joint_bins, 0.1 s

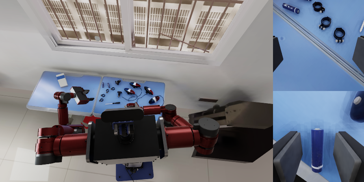R joints 147 -114 0 68 46 -85 -118, 309 6 25, 18 11 -98, 49 -87 0, 34. L joints -102 -91 94 -113 -33 97 45, 461 322 93, 35 -57 -75, -87 -49 -3, 78. Camera -156 -44 1267, 47 -2 -88, -7 -100 -1

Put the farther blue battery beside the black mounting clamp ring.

125 126 131 125 123 125 125 0 128 128 128 128 128 128 128 254
